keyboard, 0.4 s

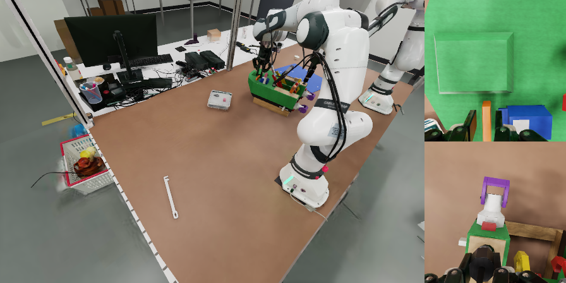R 655 566 1107, 0 100 1, -43 1 -90, 28. L 349 569 1136, 1 100 -3, 81 -2 -58, 25. Camera 752, 5 74 67, 100 -7 0

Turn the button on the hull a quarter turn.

R> f3 s1 x27 L> d1 f3 s1 q2 x25
